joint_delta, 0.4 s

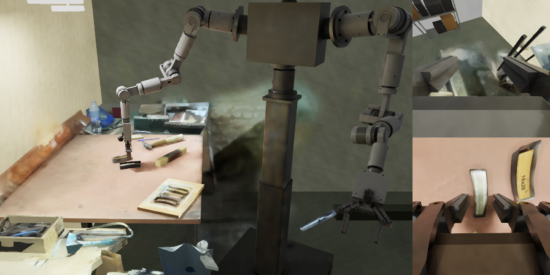R joints 79 -69 -42 -64 30 78 7, 324 -755 66, 0 0 -100, -71 -70 0, 46. L joints 78 95 -98 -84 10 47 -17, 695 487 220, 74 1 -67, 2 -100 2, 74. Torso joints 422. Base. Head -17 60. Camera 1685 568 852, -80 -49 -34, -52 86 0

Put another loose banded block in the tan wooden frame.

R519495491572493440461502 B500500500 E501499
